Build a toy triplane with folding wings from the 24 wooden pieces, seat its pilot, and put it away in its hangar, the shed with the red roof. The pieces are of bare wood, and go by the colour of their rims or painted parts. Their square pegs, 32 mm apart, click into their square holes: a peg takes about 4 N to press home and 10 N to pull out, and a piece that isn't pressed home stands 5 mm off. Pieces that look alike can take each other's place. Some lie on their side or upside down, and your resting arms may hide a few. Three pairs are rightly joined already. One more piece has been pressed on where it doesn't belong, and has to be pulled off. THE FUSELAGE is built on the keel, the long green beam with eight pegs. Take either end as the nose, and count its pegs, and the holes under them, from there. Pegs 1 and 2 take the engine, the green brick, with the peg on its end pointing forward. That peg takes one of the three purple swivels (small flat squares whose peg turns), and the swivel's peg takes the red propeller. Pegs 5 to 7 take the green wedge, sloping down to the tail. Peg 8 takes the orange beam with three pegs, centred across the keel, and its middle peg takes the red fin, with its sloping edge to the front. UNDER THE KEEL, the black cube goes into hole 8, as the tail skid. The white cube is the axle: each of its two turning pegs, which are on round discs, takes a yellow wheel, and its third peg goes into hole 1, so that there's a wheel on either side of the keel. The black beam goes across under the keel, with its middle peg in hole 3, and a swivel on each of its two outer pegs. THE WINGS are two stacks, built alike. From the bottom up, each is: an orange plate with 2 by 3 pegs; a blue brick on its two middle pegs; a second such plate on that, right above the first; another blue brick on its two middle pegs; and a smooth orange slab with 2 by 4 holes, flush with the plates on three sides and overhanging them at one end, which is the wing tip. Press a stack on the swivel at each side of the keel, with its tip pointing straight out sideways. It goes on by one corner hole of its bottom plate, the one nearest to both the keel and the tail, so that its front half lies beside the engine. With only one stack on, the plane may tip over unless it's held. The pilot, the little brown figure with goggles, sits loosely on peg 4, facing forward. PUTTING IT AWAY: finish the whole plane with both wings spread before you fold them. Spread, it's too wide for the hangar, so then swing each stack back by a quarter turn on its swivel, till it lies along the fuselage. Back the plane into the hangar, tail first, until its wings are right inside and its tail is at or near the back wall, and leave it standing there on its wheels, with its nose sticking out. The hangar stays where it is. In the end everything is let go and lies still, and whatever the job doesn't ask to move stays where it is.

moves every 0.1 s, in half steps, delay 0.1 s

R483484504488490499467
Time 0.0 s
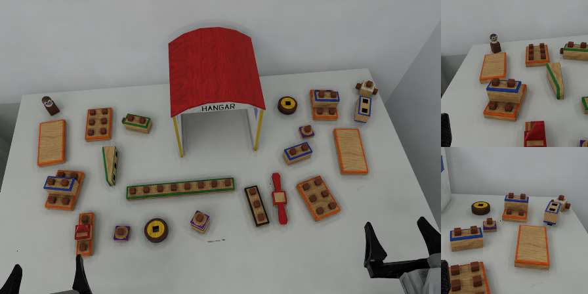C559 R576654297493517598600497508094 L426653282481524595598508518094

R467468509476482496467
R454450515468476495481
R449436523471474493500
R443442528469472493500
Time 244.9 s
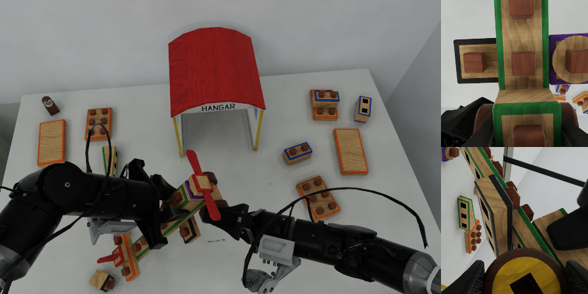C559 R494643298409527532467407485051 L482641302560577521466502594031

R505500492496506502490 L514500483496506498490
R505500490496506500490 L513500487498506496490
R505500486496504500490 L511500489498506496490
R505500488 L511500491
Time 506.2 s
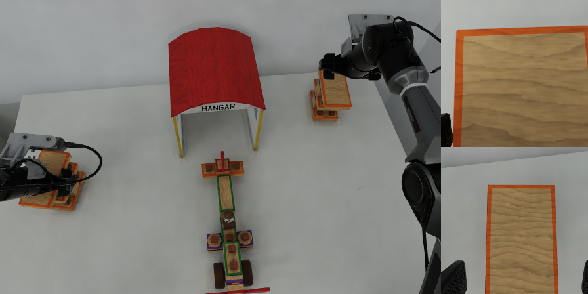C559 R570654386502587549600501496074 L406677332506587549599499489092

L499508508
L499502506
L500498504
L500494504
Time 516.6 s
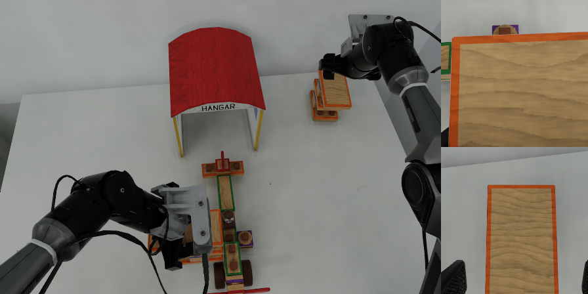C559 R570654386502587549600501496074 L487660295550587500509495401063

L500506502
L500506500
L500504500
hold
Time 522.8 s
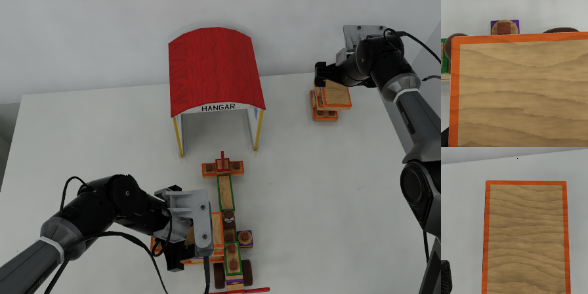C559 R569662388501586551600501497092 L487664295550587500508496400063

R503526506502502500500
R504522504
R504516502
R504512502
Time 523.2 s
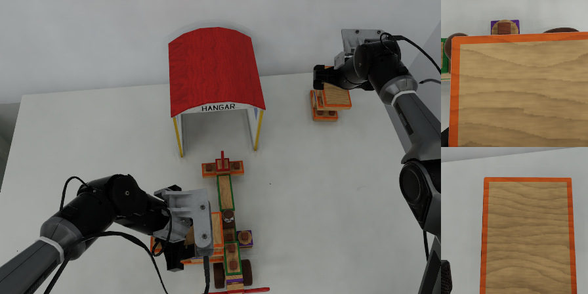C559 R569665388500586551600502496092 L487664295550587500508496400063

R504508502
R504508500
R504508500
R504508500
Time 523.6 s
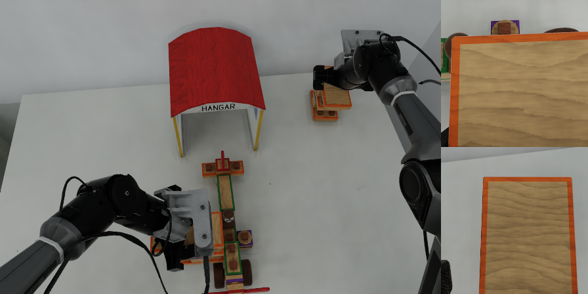C559 R569665388501586551600502496092 L487664295550587500508496400063

R504504500
hold
hold
hold
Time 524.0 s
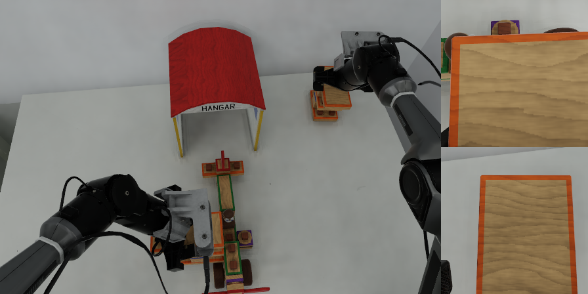C559 R570666388501586551600501496092 L487664295550587500508496400063

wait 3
R501518510
R502530520 L500502500
R502534522
R501528524
R500514522
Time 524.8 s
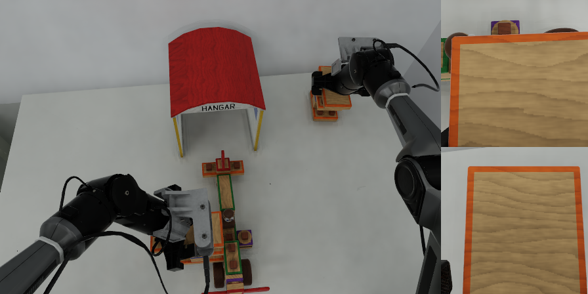C559 R570672390501587549600501496092 L487664295550587500508496400063

R500506522
R500502520
R500500518
R501494514
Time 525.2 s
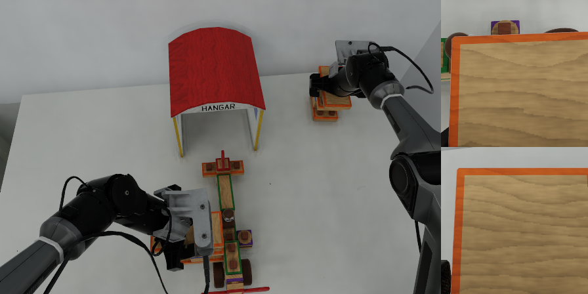C559 R570676392501587550600501496092 L487664295550587500508496400063

R499494514
R499494514
R498494516
R499492512
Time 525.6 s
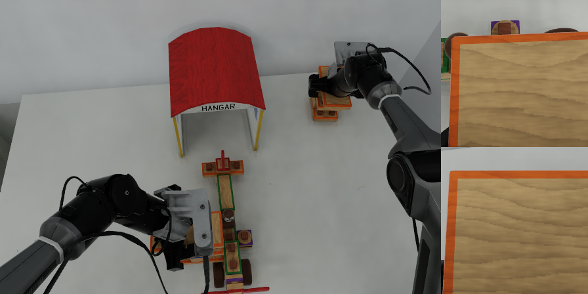C559 R570678393501587550600501495092 L487664295550587500508496400063

R499488510
R499484508
R499482508
R499482508
R499482508
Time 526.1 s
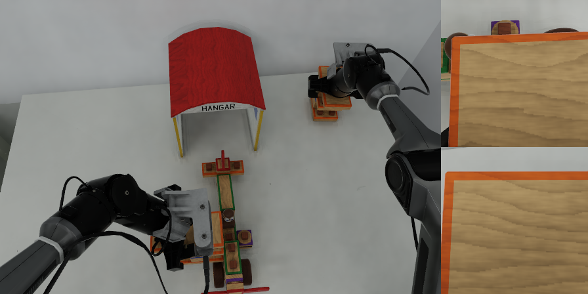C559 R570679394501587550600501495092 L487664295550587500508496400063

R500486504
R500492502
R500494500
R500494500
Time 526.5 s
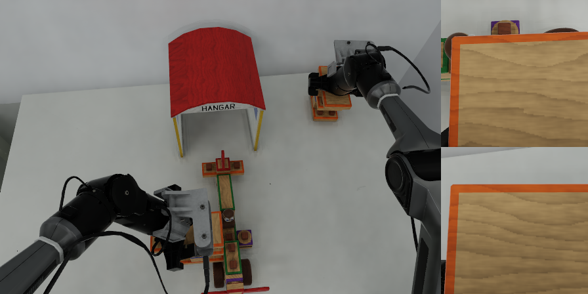C559 R570678395501586551600501495092 L487664295550587500508496400063

R500496500
R500496500
R500496500
R498496500
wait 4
R500498500500500500460
R500498500500500500460
R500498500500500500460
R500500498500500500460
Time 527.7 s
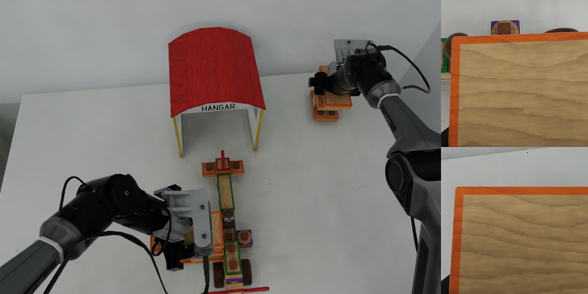C559 R570677395501586551600501495063 L487664295550587500508496400063

R500500500500500500460
R500500500500500500460
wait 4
R497472492500498500490
R492444483500496500490
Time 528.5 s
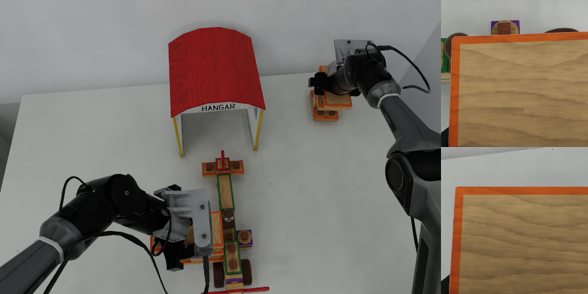C559 R570677395501586551600501495063 L487664295550587500508496400063

R482438460496488498490
R468436442494480497490
R465454446494480499490
R460474438490476499490
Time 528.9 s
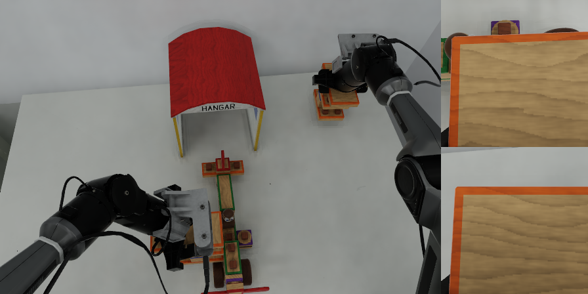C559 R569668389500587549600500501063 L487664295550587500508496400063

R455484431490474499490
R454486425488472499490
R452484423490470499490
R450484420490466499490
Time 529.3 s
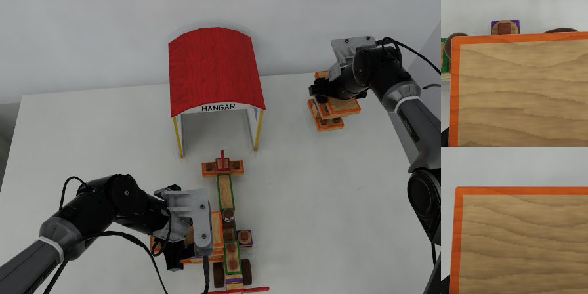C559 R564664378495590544599499514063 L487664295550587500508496400063

R452488423492468499490
R452490423492466501490
R452492421492464501490
R455496429492468501490
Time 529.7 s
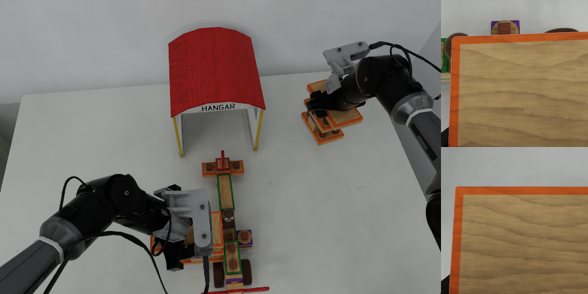C559 R558658365488590541595498531063 L487664295550587500508496400063

R453498427492466501490
R452498423492464501490
R457504433492468501490
R455506429492466503490
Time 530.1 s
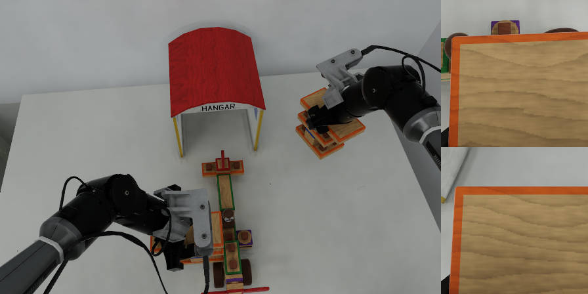C559 R553654354482591538588497548063 L487664295550587500508496400063

R452508425492462503490
R460512438492468503490
R457514435491466505490
R453514429491462505490
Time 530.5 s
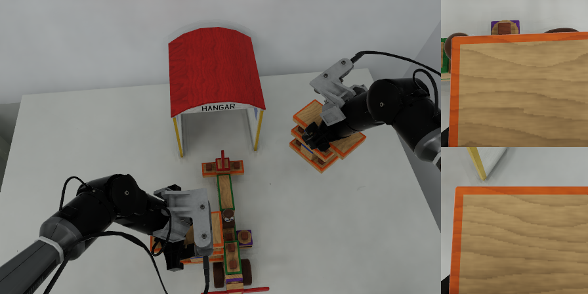C559 R548651344475590535577496563063 L487664295550587500508496400063

R460518441489470505490
R456520439489466505490
R451522431489460505490
R448526418489454507490
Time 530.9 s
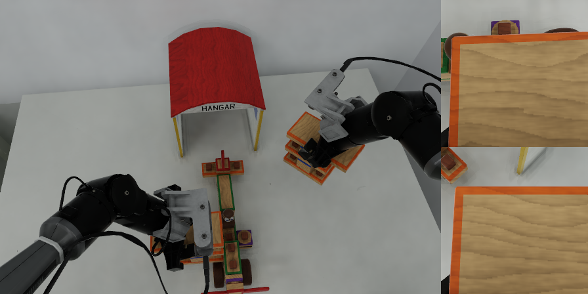C559 R544649335469590532565496576063 L487664295550587500508496400063

R445528414489452507490
R443530414487450509490
R443534416487450509490
R443538414485450508490
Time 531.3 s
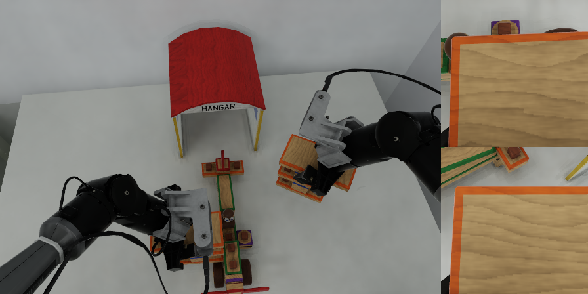C559 R538649323461589524543494590063 L487664295550587500508496400063

R443540414483452508490
R446540416481454508490
R450540424479460510490
R455538433479466510490
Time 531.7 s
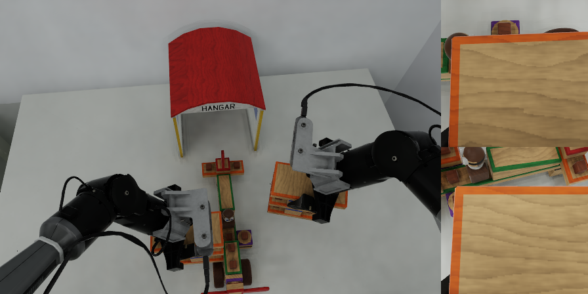C559 R532651312455588514519494598063 L487664295550587500508496400063

R463534450479478508490
R467532454479482506490
R468532456477482506490
R468534456475482505490
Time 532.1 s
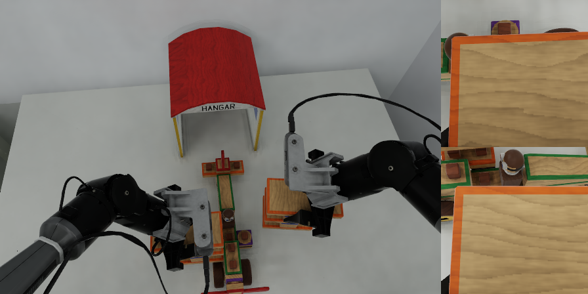C559 R529652306452587509507494600063 L487664295550587500508496400063

R470532457475484505490
R472532457475486505490
R472532459475486505490
R472532459475488505490
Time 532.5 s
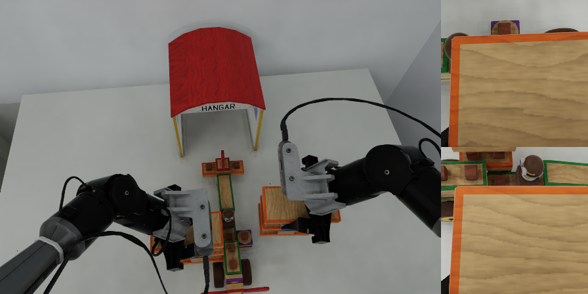C559 R527653304451587505500494600063 L487664295550587500508496400063

R472530459475488505490
R476528463475490505490
R479526470475494505490
R481524472476496503490
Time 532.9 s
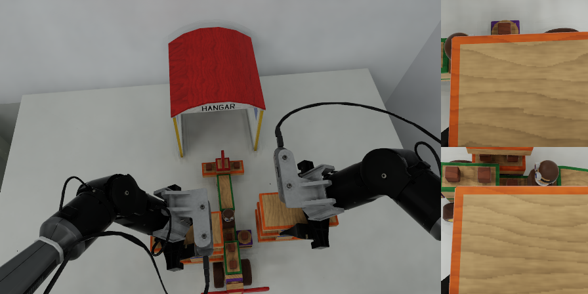C559 R526654302450587503495494600063 L487664295550587500508496400063

R481526472476496503490
R481524474476496503490
R483524474476498503490
R484524478477498504490
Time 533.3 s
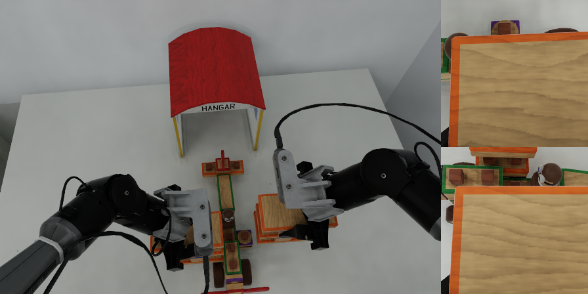C559 R525654301450586501495496600063 L487664295550587500508496400063

R490518485484498502490
R495510491490498501490
R499504494
hold
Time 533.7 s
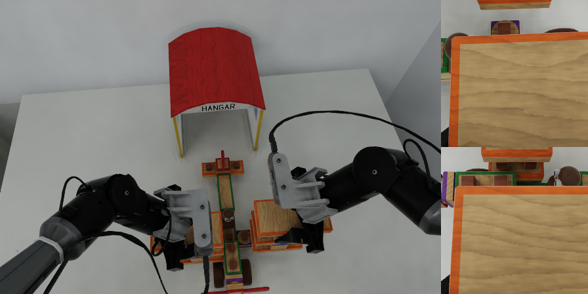C559 R524657299449586494494504600063 L487664295550587500508496400063

hold
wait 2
R486502499
R476502497
R472502497
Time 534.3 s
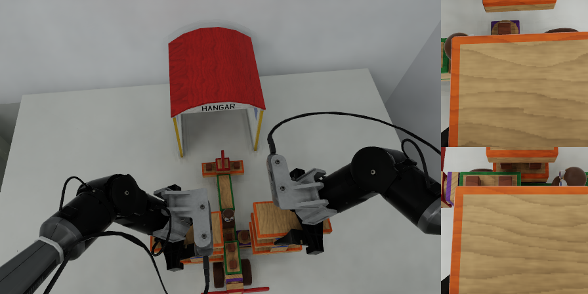C559 R523657297449586492493505600063 L487664295550587500508496400063

R474500503
R477496508504504500490
R481494510506504501490
R487498513506504501490
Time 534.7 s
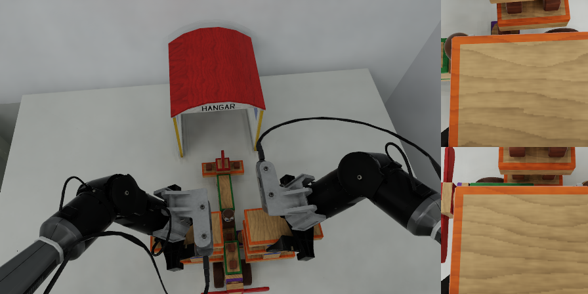C559 R519658295450586489492507599063 L487664295550587500508496400063

R492504515506504501490
R496508516506504501490
R497506514506504501490
R499504510
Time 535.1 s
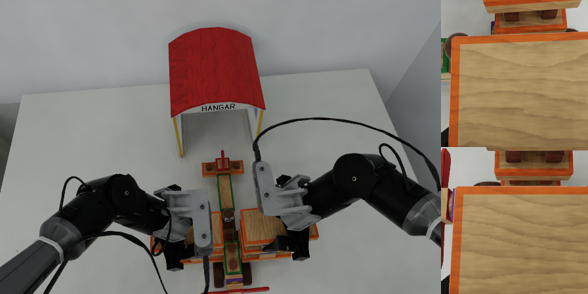C559 R518659296450586491492507600063 L487664295550587500508496400063

R499500508
R499500508
R499498508
R499498508
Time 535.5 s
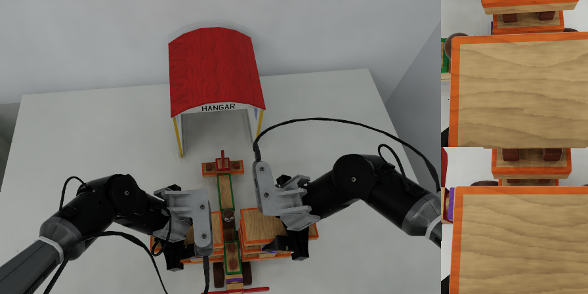C559 R518660296450586491493506600063 L487664295550587500508496400063

R499498506
R500500504
hold
hold
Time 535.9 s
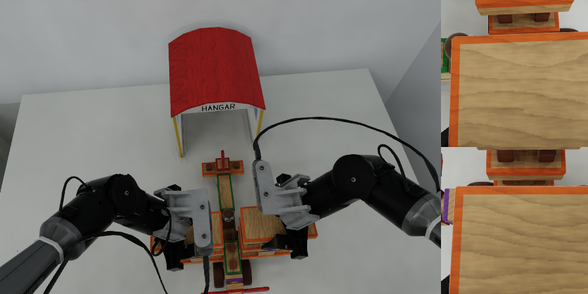C559 R518660297449586493494505600063 L487664295550587500508496400063

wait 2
R500500502
R498502504502500500490
R500502504
R500504502
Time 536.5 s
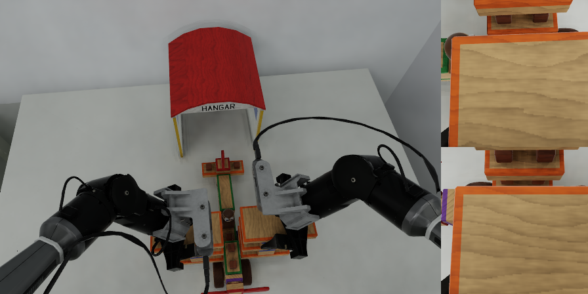C559 R518660297449586493494504600063 L487664295550587500508496400063

hold
hold
hold
hold
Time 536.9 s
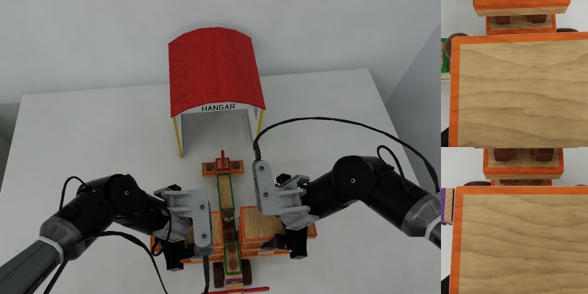C559 R518660297449586494494504600063 L487664295550587500508496400063

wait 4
R498504500
R498506500
R498506500
R498506500
R498506500
R498506500
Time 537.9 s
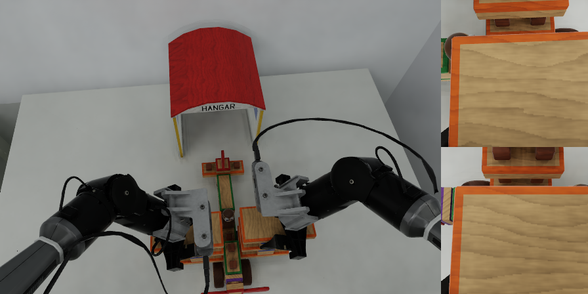C559 R518661297449586494494504600063 L487664295550587500508496400063

R500506500
hold
hold
hold
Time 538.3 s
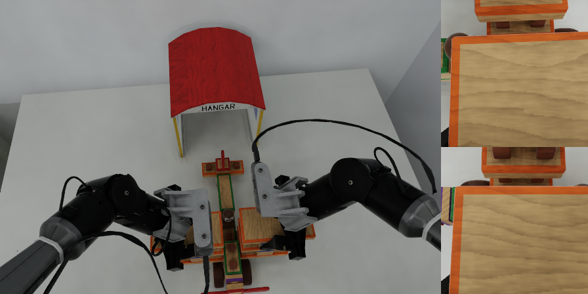C559 R518662297449586494494504600063 L487664295550587500508496400063

hold
R500502502
R500504502
R500508500
R502512498498498498490
R504512496
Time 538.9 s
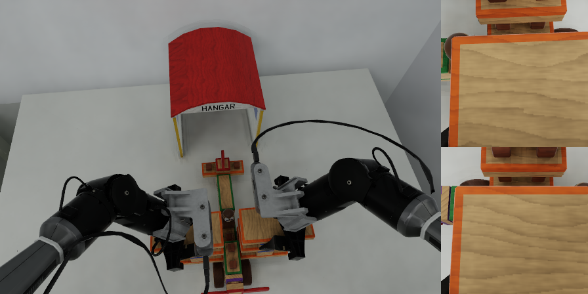C559 R517663297449586493493504600063 L487664295550587500508496400063

R504516496
R507520495496498496490
R507520495494500495490
R507518495494500495490
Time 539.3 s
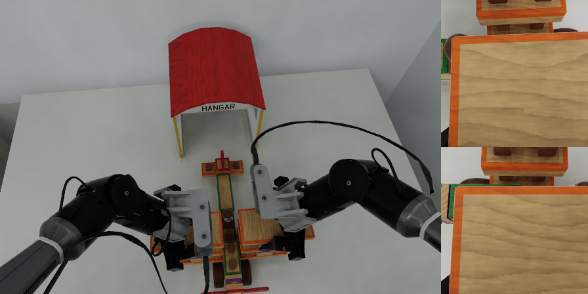C559 R517663297449586493492503600063 L487664295550587500508496400063

R509518493494500495490
R509518493494498495490
R509518491495498493490
R511518491495498493490
